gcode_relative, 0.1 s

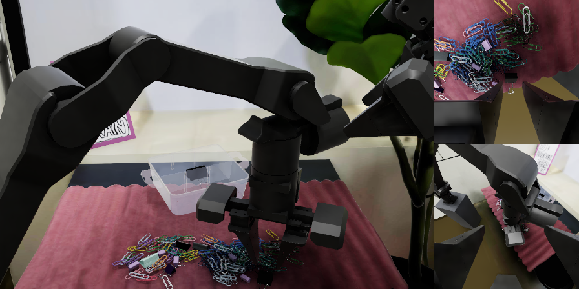R 136 -138 272, 42 61 -67, 82 -57 0, 86. L 194 -60 38, -1 1 -100, -45 -89 -1, 27. Camera -287 76 462, 88 -12 -45, -14 -99 0

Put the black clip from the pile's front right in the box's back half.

T1 G91 G1 X0.0 Y0.0 Z0.0 A0.0 B0.0 C0.0 S86.0
T2 G91 G1 X0.2 Y-0.1 Z-5.6 A0.0 B0.0 C0.0 S26.5
